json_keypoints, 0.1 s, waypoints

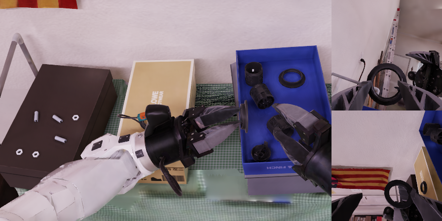R 499 -26 283, 75 66 -2, 0 -3 -100, 70. L 528 41 250, 17 -92 36, -95 -6 30, 42. Camera -2 3 957, 61 18 -78, 11 -98 -14
{"right": {"points": [408.0, -104.3, 285.6, 498.7, -24.4, 328.1, 498.4, -26.9, 237.9]}, "left": {"points": [508.3, 151.0, 206.7, 498.7, 38.9, 258.8, 557.9, 42.5, 240.3]}}

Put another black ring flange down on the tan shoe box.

{"right": {"points": [400.2, -110.2, 305.0, 490.4, -29.8, 348.0, 490.6, -32.6, 257.2]}, "left": {"points": [508.0, 173.8, 215.1, 510.6, 55.8, 248.6, 558.4, 63.2, 232.0]}}
